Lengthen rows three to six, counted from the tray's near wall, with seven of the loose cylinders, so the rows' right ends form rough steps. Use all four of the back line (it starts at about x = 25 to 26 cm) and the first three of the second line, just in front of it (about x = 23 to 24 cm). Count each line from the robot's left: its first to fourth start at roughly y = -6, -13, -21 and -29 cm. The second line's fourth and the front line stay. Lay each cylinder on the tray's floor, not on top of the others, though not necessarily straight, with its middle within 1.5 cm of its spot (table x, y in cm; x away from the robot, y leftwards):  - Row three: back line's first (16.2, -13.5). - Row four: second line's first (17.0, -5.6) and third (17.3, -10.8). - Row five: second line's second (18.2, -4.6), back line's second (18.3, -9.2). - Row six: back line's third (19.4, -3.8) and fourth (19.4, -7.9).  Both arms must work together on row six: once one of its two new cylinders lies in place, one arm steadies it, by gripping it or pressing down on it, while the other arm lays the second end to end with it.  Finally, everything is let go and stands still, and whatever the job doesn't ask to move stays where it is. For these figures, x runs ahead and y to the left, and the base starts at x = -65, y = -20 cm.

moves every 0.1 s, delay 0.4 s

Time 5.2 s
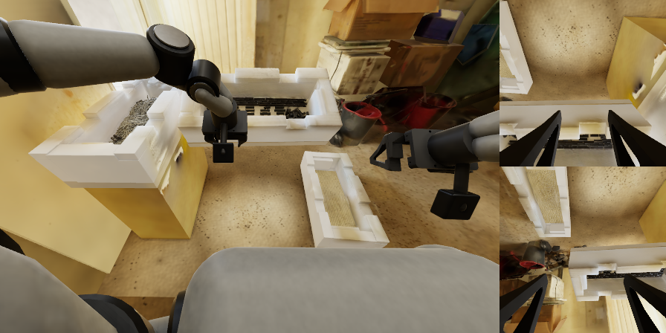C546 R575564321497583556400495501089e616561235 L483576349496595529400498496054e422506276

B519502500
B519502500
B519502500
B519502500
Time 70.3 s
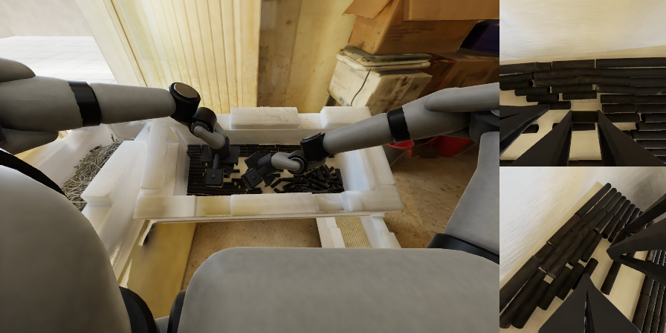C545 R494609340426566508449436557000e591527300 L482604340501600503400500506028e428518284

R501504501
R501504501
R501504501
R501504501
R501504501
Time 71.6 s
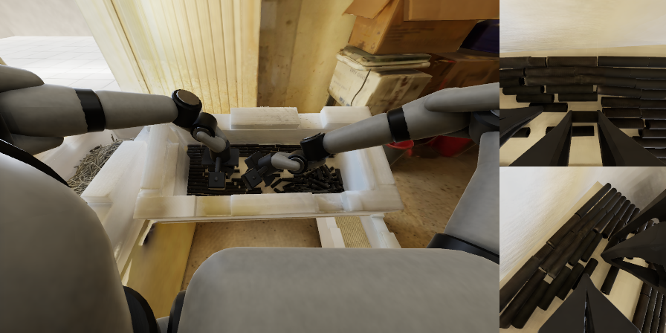C545 R494609340426566508449436557000e591527300 L481608342500600505400500502028e428520284

R501504500 L500501500500500499505
R501504501
R501504501
R501504500
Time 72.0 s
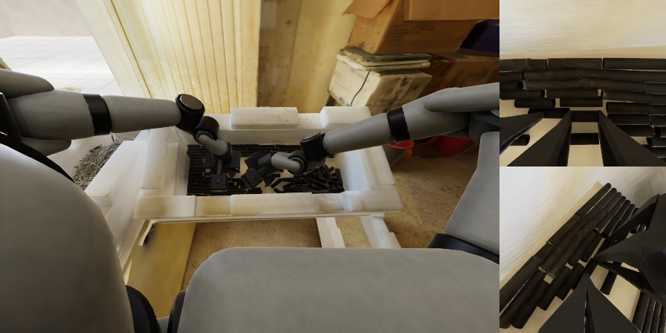C545 R494609340426566508449436557000e591527300 L482610342500600505400500502031e428521285

R501504500 L502495497
R501504501 L502489495
R501498498 L500479492
R501493496 L499470490
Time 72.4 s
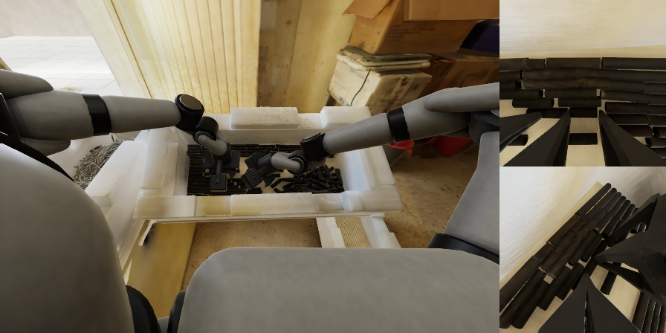C545 R494609340426566508449436557000e591527300 L482610342500600505400500501033e428521285

R507484493 L494462489500501502528
R512476491 L489458488500500502528
R516470491500500499540 L490455487501500502516
R517468491500500499540 L490455487
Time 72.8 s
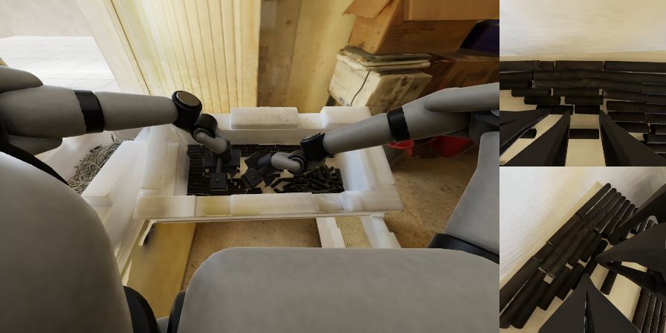C545 R494608340426566509449436557000e591526299 L483606340503600504400503501033e428518283

R513475492500500500540 L493473491
R508483494500499500521 L496490497
R506491494499499499507 L498500497
R505494493 L498500497
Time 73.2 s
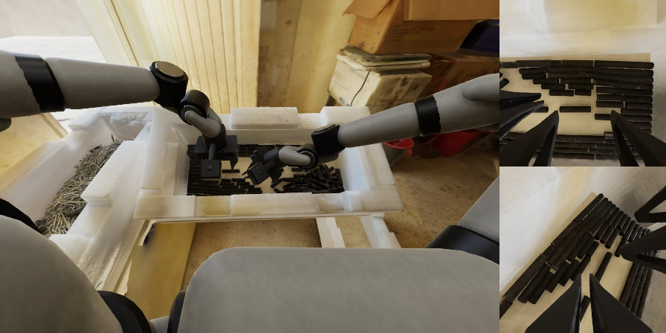C545 R498599337426567509449436557020e596521294 L481589335502600504400502500060e426510276

R504494495 L498500498
R503495496 L498501497
R503496495 L499500498
R503496494
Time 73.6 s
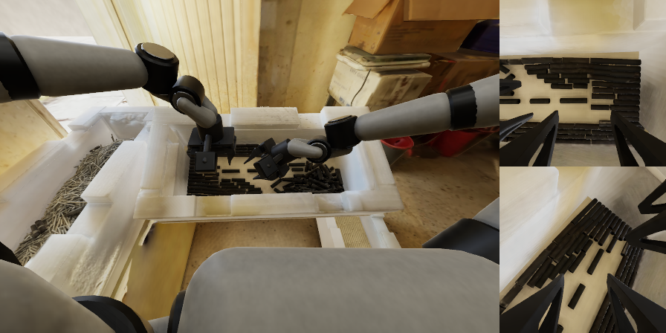C545 R502592335426566510449435557050e601517289 L480584335502600506400502500060e426507272

R503496494
R502497495
R501499496
R501501496
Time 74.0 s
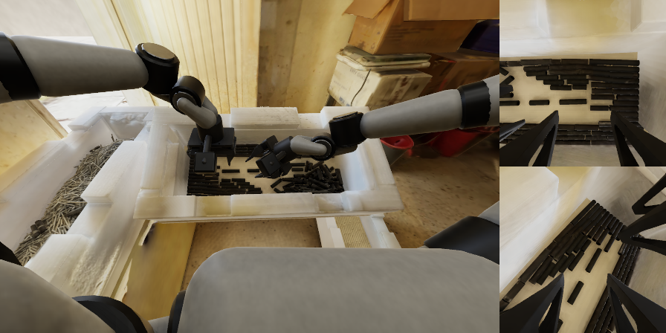C545 R503590335426566510449435557050e602516287 L480584334501600505400501501060e426507272

R501501496
R500501496
R500502496
R500501497
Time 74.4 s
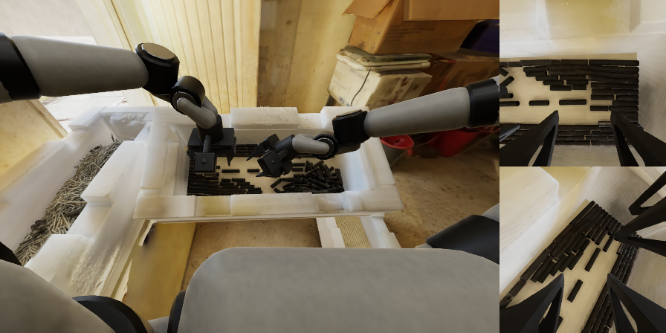C545 R503588334426566510450435557050e603515286 L480584334501600505400501501060e426507272

R500501498
hold
hold
hold
hold
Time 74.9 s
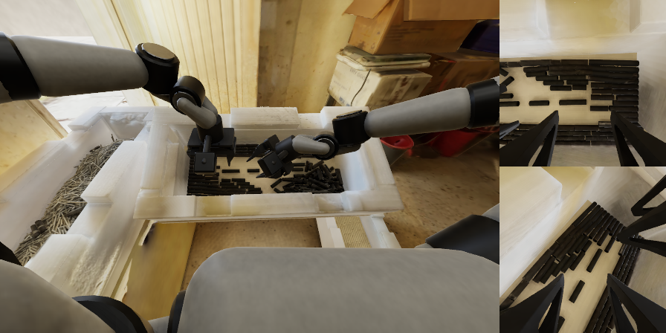C545 R503589334426567509449436557050e603515286 L480584334501600505400501501060e426507272

hold
hold
hold
hold
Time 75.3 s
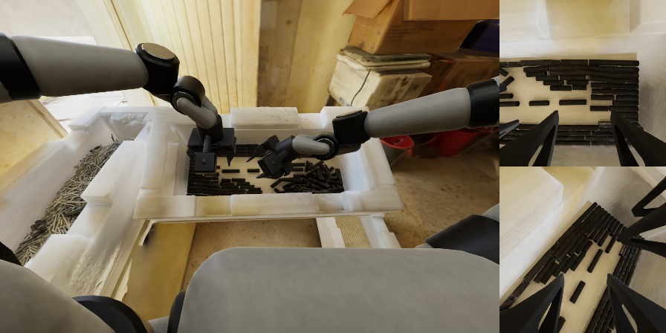C545 R503589333426567509449436557050e603515286 L480584334501600505400501501060e426507272

hold
hold
hold
hold
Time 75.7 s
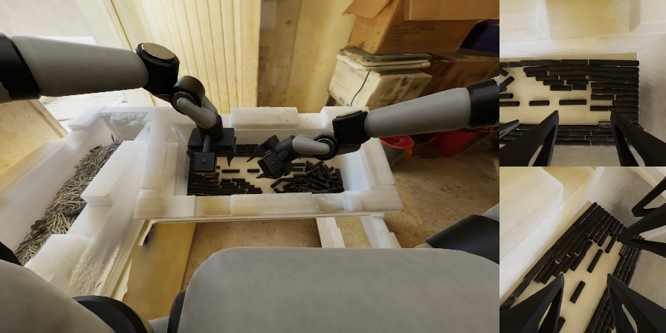C545 R503589333426567509449436557050e603515286 L480584334501600505400501501060e426507272

hold
hold
hold
hold
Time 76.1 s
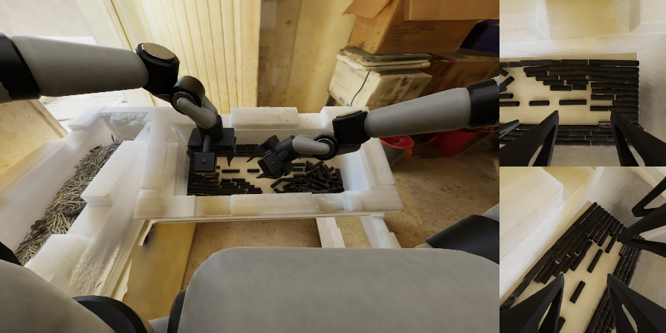C545 R503589333426567509449436557050e603515286 L480584334501600505400501501060e426507272

done
